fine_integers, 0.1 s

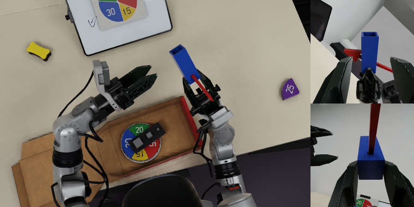R 307 -145 260, 64 32 70, 27 -95 19, 30. L 330 -53 291, 28 -94 20, -73 -8 68, 46. Camera 63 10 929, 29 -8 -95, -27 -96 0
30727,-14535,26003,-10767,-4084,-27245,2975,32988,-5338,29112,13868,-3627,9145,4594

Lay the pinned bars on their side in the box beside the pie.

30631,-13934,25984,-10703,-4159,-27130,1846,33198,-6373,29132,13939,-3740,9098,4576
